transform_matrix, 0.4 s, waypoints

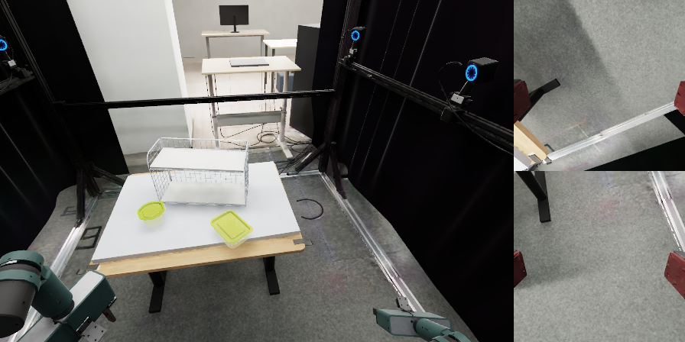R 597 -410 -20, 58 -1 -81, -5 -100 -2, 86. L 457 356 170, 0 2 -100, -94 33 0, 86. Base. Head 0 36. Camera 252 0 776, 80 1 -59, 1 -100 0
right matrix: 0.812 -0.052 0.581 0.597 -0.054 -0.998 -0.013 -0.410 0.581 -0.020 -0.814 -0.020; gripper: 0.086
left matrix: -0.334 -0.942 0.001 0.457 -0.942 0.334 0.016 0.356 -0.015 0.005 -1.000 0.170; gripper: 0.086
base: 0.000 0.000 0.000
head: 0.000 0.631

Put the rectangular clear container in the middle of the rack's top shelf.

right matrix: 0.812 -0.052 0.581 0.597 -0.054 -0.998 -0.014 -0.410 0.581 -0.020 -0.814 -0.020
left matrix: -0.333 -0.943 0.001 0.457 -0.943 0.333 0.019 0.355 -0.019 0.006 -1.000 0.170
base: 0.018 0.007 -0.035
